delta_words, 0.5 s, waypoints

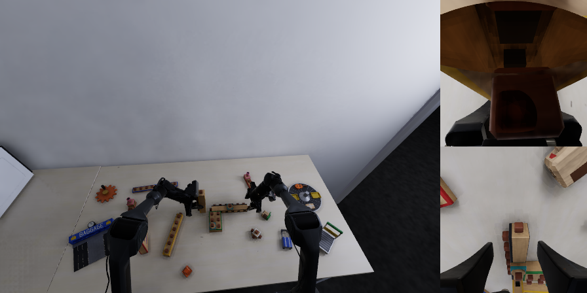R 173 913 466, -38 93 -3, 7 0 -100, 57. L -77 872 439, 70 71 5, 8 -1 -100, 32. Camera 971, 2 72 69, 100 -2 0

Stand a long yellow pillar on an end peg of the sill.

R right 0 tipaway 0 open 1 L right 8 down 15 away 3 tipaway 0 close 13
